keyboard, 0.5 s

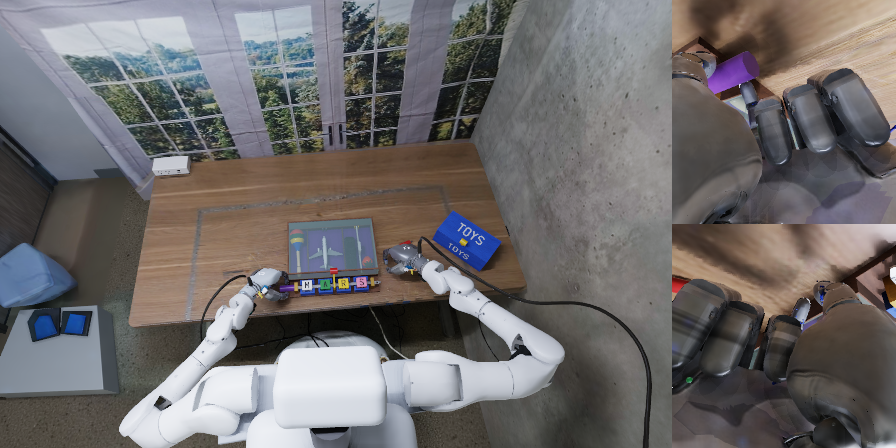R 192 1314 588, -27 96 -3, 9 0 -100, 11, tips -40 -157 238, -38 -173 237, -15 -141 140, 8 -146 132, 23 -149 128. L -182 1320 502, 26 97 3, -10 -1 100, 32, tips -63 140 232, -62 178 231, -27 144 136, -6 144 133, 13 147 129. Camera 1353, 0 86 51, 100 0 0

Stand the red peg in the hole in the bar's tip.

R> d32 f1 w37 i7 q8 l30 z14 thumb -3 4 2 index -2 -5 2 L> a25 r38 s1 q2 l1 z3
